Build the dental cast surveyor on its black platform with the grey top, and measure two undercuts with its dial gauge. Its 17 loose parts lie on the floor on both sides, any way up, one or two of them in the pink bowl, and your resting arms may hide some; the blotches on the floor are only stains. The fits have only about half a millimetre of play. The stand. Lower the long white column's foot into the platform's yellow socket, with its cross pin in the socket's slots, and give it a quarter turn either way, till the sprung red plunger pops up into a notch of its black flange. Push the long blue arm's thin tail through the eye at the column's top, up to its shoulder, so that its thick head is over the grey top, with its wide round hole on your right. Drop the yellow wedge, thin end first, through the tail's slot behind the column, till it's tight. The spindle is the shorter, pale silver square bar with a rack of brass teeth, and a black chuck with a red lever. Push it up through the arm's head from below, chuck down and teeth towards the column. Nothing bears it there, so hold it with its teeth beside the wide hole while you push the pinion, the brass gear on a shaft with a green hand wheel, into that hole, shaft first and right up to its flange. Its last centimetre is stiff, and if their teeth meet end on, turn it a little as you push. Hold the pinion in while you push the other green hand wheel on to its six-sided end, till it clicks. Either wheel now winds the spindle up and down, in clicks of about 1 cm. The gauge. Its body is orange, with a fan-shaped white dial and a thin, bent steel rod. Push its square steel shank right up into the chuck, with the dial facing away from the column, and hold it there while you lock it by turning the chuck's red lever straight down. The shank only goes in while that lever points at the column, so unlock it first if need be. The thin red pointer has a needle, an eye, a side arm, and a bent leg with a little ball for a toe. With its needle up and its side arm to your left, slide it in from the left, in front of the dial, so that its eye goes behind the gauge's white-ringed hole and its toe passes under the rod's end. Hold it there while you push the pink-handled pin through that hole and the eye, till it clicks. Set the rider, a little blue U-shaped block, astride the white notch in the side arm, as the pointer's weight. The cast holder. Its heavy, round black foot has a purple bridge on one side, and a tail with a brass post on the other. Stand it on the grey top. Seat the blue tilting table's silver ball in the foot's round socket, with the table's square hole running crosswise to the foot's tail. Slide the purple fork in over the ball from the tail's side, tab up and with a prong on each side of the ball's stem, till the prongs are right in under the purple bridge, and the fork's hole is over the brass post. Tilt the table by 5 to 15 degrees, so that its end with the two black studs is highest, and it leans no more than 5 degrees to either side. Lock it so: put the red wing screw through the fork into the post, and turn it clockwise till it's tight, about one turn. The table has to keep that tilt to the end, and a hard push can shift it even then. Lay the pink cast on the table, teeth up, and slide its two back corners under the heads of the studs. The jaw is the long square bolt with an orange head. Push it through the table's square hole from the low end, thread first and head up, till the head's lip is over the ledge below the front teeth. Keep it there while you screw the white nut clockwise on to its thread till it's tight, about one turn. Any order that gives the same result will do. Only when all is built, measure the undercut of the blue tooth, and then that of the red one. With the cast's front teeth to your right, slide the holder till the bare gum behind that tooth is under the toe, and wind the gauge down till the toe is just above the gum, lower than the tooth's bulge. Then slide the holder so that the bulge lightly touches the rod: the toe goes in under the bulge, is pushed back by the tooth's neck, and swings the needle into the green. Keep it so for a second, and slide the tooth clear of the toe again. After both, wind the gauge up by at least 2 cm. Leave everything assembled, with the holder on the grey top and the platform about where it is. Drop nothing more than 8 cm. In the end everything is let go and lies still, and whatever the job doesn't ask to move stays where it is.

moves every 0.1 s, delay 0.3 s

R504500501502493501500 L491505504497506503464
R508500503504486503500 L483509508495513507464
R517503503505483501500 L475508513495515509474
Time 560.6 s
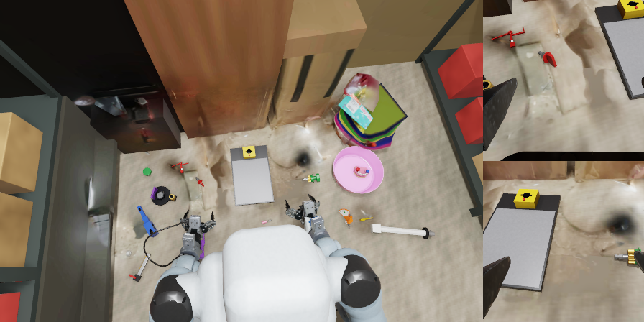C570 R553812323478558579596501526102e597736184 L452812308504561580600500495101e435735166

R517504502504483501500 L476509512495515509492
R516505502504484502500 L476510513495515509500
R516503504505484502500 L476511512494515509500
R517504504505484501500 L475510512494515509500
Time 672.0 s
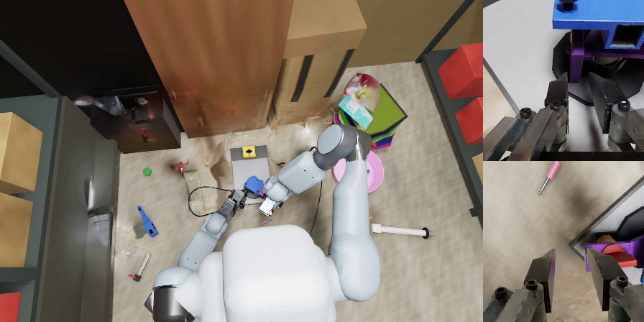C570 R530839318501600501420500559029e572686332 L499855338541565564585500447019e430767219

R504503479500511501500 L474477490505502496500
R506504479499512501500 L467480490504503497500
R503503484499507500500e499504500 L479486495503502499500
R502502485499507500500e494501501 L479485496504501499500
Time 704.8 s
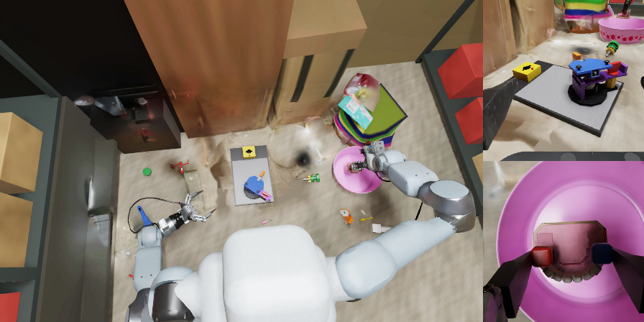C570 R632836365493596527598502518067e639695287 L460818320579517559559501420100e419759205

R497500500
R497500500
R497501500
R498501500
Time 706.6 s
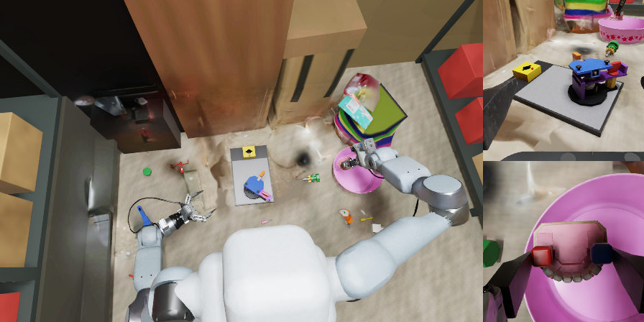C570 R619836372486594530593502537067e635696293 L460818320579517559559501420100e419759205

R378494510508453504490e458507540
R377494491506450503490e453506539
R385495475505449502490e449504537
R398496461503448501490e447503533
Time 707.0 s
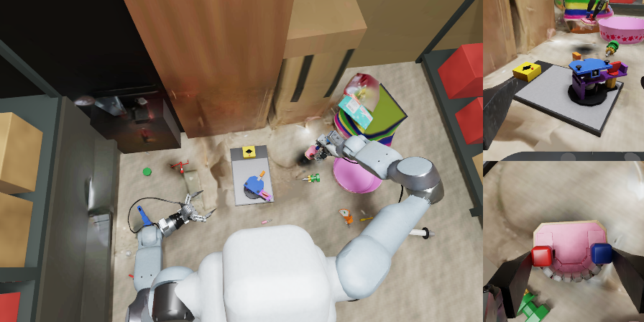C570 R570834383461589524549498587067e619699310 L460818320579517559559501420100e419759205

R417499452502448499490e447502528
R437500451502451497490e448501523
R456501454501456496490e452499518
R471501462501461495490e457499513
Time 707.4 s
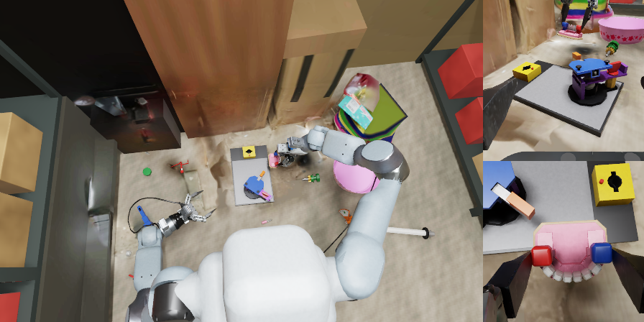C570 R531833370451587497484494599067e601700322 L460818320579517559559501420100e419759205

R484501472501468494490e464499509
R491500482501477495490e474498506
R496499492501487497490e485498503
R499499498500495499490e495499501
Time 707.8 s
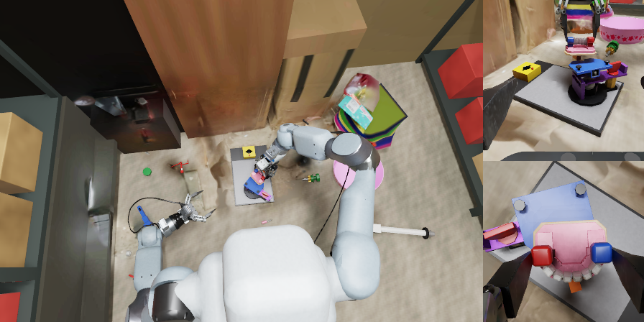C570 R515834352467590471429496570067e583701329 L460818320579517559559501420100e419759205

hold
hold
hold
hold
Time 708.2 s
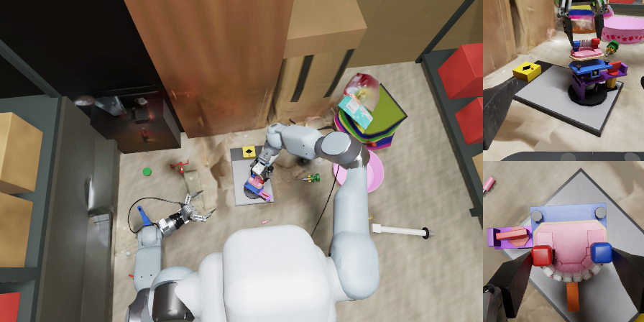C570 R513834349476591467418499557067e576701330 L460818320579517559559501420100e419759205

R499505499
R498509498
R498510497499500499490
R497507497
R497505496
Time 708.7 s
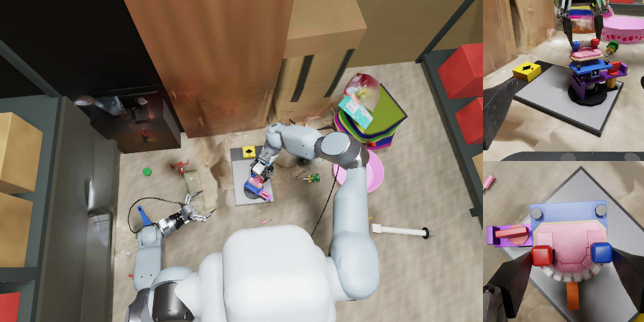C570 R513835349476591467418499557067e576701330 L460818320579517559559501420100e419759205

R497502495e506506498
R496501494e508506498
R495499494
R497500496
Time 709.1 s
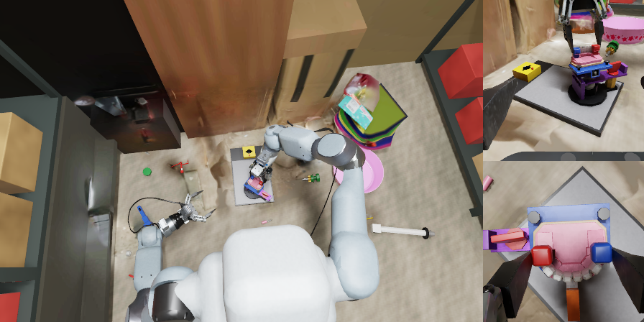C570 R512837347477591466417500556067e574704330 L460818320579517559559501420100e419759205

R500500498
hold
hold
hold
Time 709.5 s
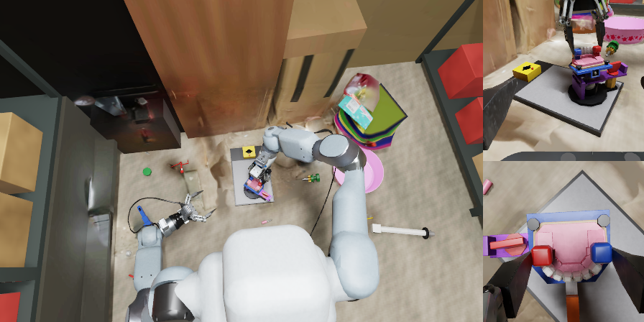C570 R511837346477591466417500556067e575705330 L460818320579517559559501420100e419758205

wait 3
R500500499500500500514 L488505493497501507460
R500500499500500500509 L476510485495502514460
R500500500500500500507 L478505488497502511460
R500500502 L480505488496502510475
R501500502 L475510484494503514486
R501500502e505505498 L478506489496502511494
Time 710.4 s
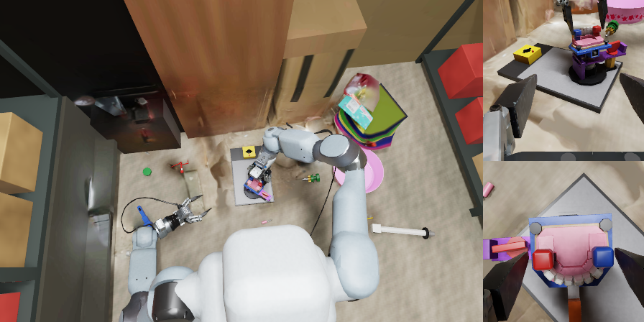C570 R510837345477591466417500556075e576705330 L455820317578528556558504418065e415755202

R503492506e509500498 L480505489497502511500
R504483508 L475510484495503514500
R503485508 L479506488496502511500
R507481508499502504500 L480505489496502511500
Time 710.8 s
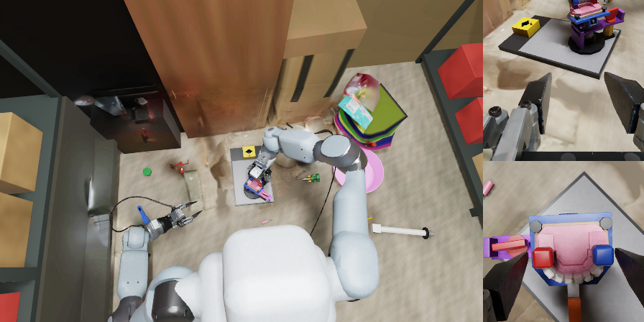C570 R511837345477591466417500556075e577705329 L446823312574544551554508416046e409749199

R513476505496504507500 L475509483495503514500
R514481508498504505500 L479505489497503511500
R511489503497505508500 L481506489496503511500
R509493495493506512500 L474510485495503514500
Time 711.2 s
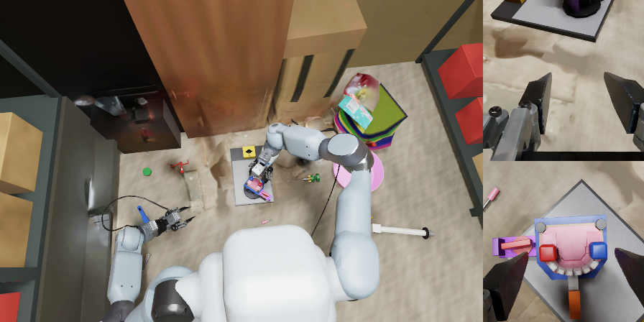C570 R513830346473589464418498557075e582703329 L437827306566560545549511414046e404743196

R514499498495506508500 L480505489497502510500
R513499499496506508500 L481506488496502511500
R510495496494507512500 L474510484494503515500
R514499499495506507500e520517486 L480505489496502510500
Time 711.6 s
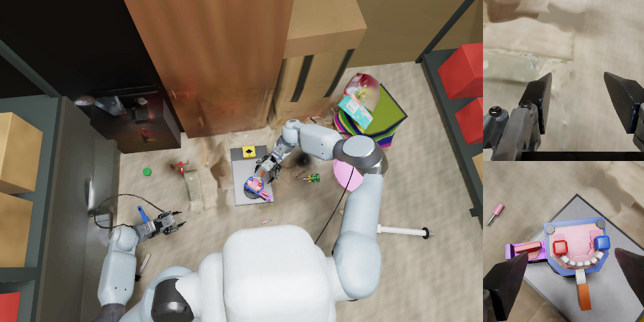C570 R518826346459582461423492564075e592703326 L428830301556574539544514411046e399737195

R515500498495507507500e521519484 L481505489497502510500
R509494497494509512500 L474510484495503514500
R515500497495507507500 L481505488496502511500
R515501497496507507500 L481505489496502511500
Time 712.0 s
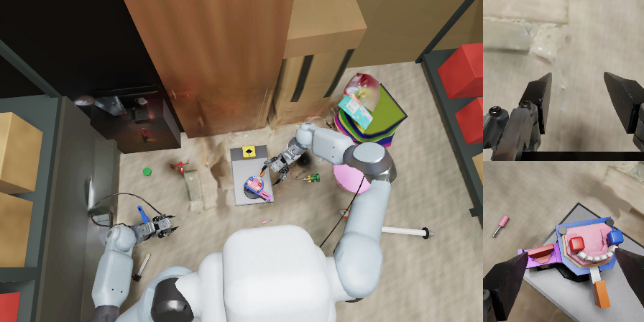C570 R522824344446573458430488570075e599708321 L419833296544584532539515409046e395732194

R512495497495509511500e519520479 L475509484495503514500
R516500497495508506500e518519480 L482506489496503510500
R514499498495509507500 L483507487496503510500e491489504
R510494497495511510500 L474510484495503514500
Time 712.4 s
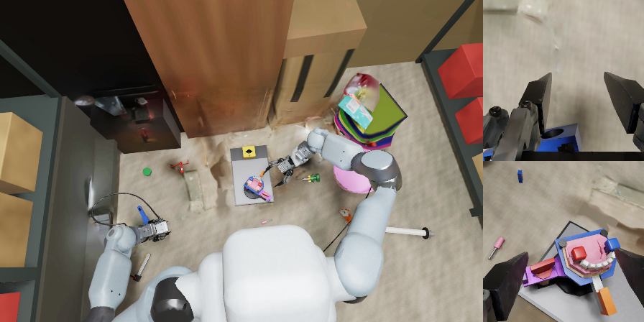C570 R526822342432561460439484578075e606714315 L409837290528593525533515407046e392728194

R514499498496509507500 L482507487496502510500
R514499497496510506500 L483507487496502510500
R512494498495513509500 L474509484494503514500
R515499495496509506500 L483507488495503510500
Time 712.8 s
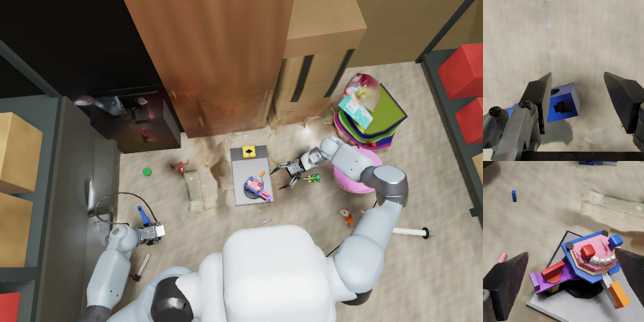C570 R531822340421550464451484586075e614723305 L400840285512598518527514405046e389724195

R514499495496510505500 L483507489496503510500
R513494497496513507500 L474509486495503514500
R516499494496510504500 L483507488496502510500
R514499493496510504500 L482507488496502510500
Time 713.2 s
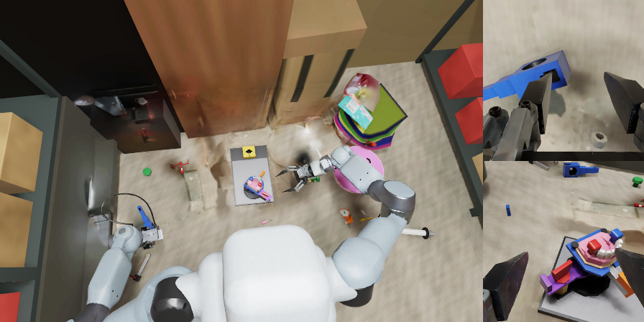C570 R536820338412540473465486593075e620729294 L391843280496599511522512403046e387722197

R513494495496514506500 L473509485494503514500
R515499494497510503500 L481507488495502510500
R515499492497510502500 L482507488496502510500
R514494496497515504500e517497468 L473508485495503515500
